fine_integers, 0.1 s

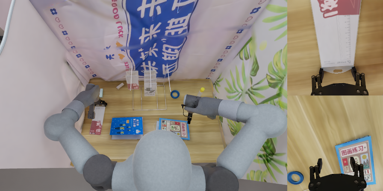R 359 -236 119, -5 -20 -98, -97 26 0, 71. L 452 411 12, 1 -1 -100, 2 100 -1, 70. Camera 35 54 1211, 39 2 -92, 5 -100 -1
35867,-23635,11938,18072,-23576,1874,7060,45226,41097,1165,368,31278,-91,7046

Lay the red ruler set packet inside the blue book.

35841,-23612,11929,18072,-23575,1856,7060,45036,41275,999,391,31271,-20,7052
